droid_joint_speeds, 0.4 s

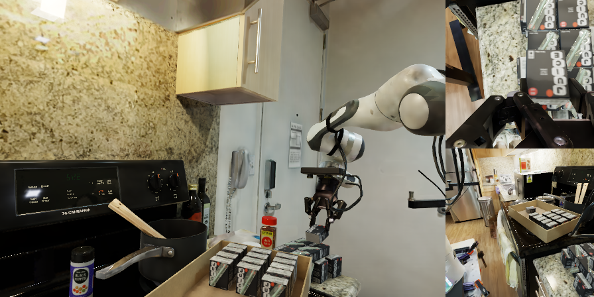R joints -30 29 -27 -87 32 90 48, 447 -407 87, 8 48 -87, 94 -32 -9, 48. Camera 330 532 325, 46 -89 0, -89 -46 5

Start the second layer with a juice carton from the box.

[0.00, 0.02, 0.00, -0.01, 0.01, 0.02, -0.01, 0.59]
